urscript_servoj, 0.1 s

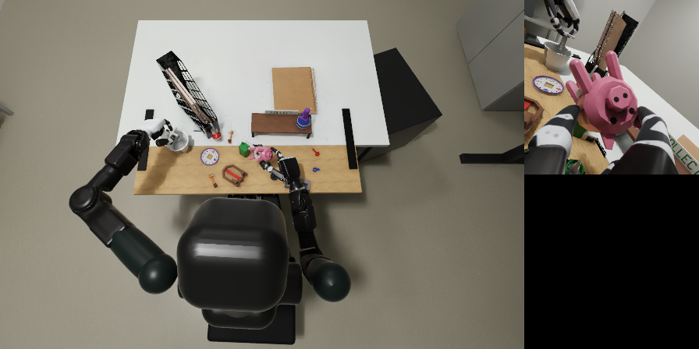R joints -10 -5 12 -13 -38 6 10, 445 -51 156, 63 77 -8, 70 -51 50, 55, tips 10 32 210, 16 100 204, -3 55 138, -25 64 135, -47 75 136. L joints -56 63 -57 11 3 19 -24, 533 344 123, 17 -58 -80, 96 28 0, 15, tips 8 59 193, 17 127 184, 25 88 133, 47 96 126, 69 107 120. Camera 31 -35 1120, 32 0 -95, 4 -100 1
servoj([-0.1810, -0.0789, 0.2009, -0.2342, -0.6676, 0.0972, 0.1662]) # right
rq_move(111) # right
set_thumb([0.010, 0.032, 0.210]) # right
set_index([0.016, 0.100, 0.204]) # right
set_middle([-0.003, 0.055, 0.138]) # right
set_ring([-0.025, 0.064, 0.135]) # right
set_little([-0.047, 0.075, 0.136]) # right
servoj([-0.9798, 1.1030, -0.9885, 0.1873, 0.0463, 0.3348, -0.4104]) # left
rq_move(214) # left
set_thumb([0.008, 0.059, 0.193]) # left
set_index([0.017, 0.127, 0.184]) # left
set_middle([0.025, 0.088, 0.133]) # left
set_ring([0.047, 0.096, 0.126]) # left
set_little([0.069, 0.107, 0.120]) # left

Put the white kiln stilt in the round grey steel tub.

rq_move(230) # right
servoj([-0.9581, 1.0903, -0.9732, 0.1954, 0.0679, 0.3261, -0.4073]) # left
rq_move(255) # left
set_thumb([0.008, 0.058, 0.193]) # left
set_index([0.017, 0.128, 0.184]) # left
